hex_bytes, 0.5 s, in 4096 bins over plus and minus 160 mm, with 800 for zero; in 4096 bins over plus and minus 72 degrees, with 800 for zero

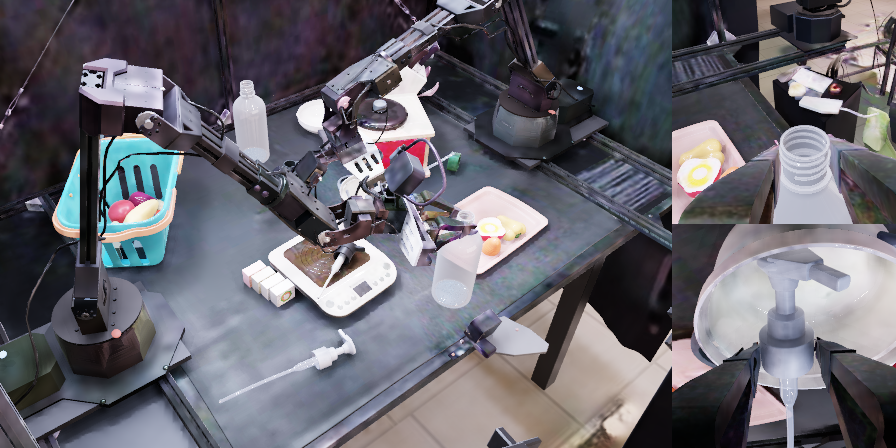R 76 724 892, 32 94 10, -33 1 94, 28. L 194 622 698, 97 13 22, 22 0 -98, 24. Camera 786, 0 67 74, 100 0 0

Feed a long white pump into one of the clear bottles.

63D5E22E589DB906E2FFF8007FC8008027F97FDFFF
